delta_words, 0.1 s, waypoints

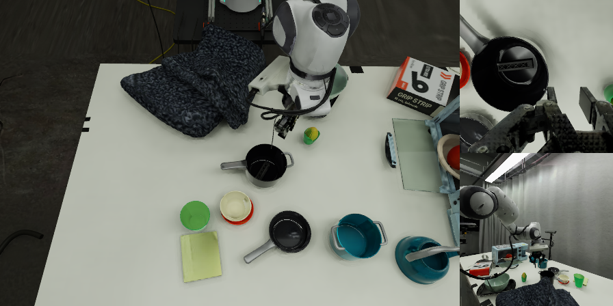R 160 691 419, -6 100 -7, 61 10 79, 30. Camera 840, 1 89 45, 100 -1 0

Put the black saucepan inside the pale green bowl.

R left 6 down 7 near 7 cw 1 close 1
